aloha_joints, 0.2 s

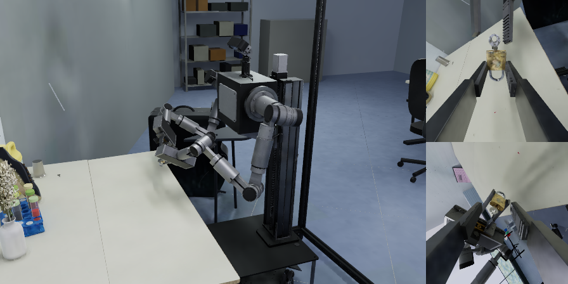R joints 119 -109 -75 -98 36 105 49, 484 -35 160, 29 82 -49, -50 -30 -81, 38. L joints -103 -87 132 -119 -36 67 55, 495 7 136, 27 -85 -46, -86 0 -51, 23. Torso joints 532. Base. Head 0 52. Camera 842 1688 854, -31 -89 -34, -94 33 0
[-1.794, -1.518, 2.307, -2.079, -0.628, 1.172, 0.965, 0.25, 2.076, -1.908, -1.303, -1.717, 0.636, 1.825, 0.849, 0.41, 0.532, 0.000, 0.000, 0.000, 0.000, 0.908]

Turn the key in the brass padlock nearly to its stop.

[-1.783, -1.472, 2.226, -1.978, -0.902, 1.045, 1.189, 0.00, 2.075, -1.908, -1.181, -1.591, 0.748, 1.839, 0.847, 0.41, 0.532, 0.000, 0.000, 0.000, 0.000, 0.907]
